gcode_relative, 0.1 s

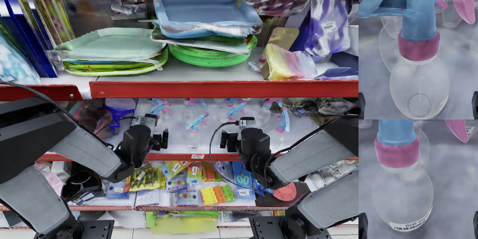R 322 -225 58, 94 -4 -35, -4 -100 3, 97. L 338 102 66, 92 -21 -33, -22 -97 -1, 98. Camera -78 11 546, 70 -1 -71, -2 -100 0

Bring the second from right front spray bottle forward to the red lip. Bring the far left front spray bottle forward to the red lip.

T1 G91 G1 X5.6 Y0.3 Z-1.2 A0.3 B-0.3 C0.0 S98.2
T2 G91 G1 X5.4 Y-1.1 Z-1.7 A0.0 B0.0 C0.0 S98.2
